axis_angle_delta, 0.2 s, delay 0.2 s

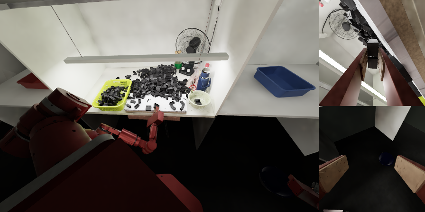R 592 -396 -26, 76 2 -65, 3 -100 0, 74. L 464 450 28, 80 60 -1, -39 50 -77, 15. Base. Head 42 50. Camera 110 51 663, 46 47 -75, 66 -74 -6

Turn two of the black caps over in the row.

left position: 0.6 0.7 0.2; rotation: 0.80 0.60 -0.01 48.3; gripper: 0.0
base: 0.0 0.0 0.0
head: -0.1 0.0
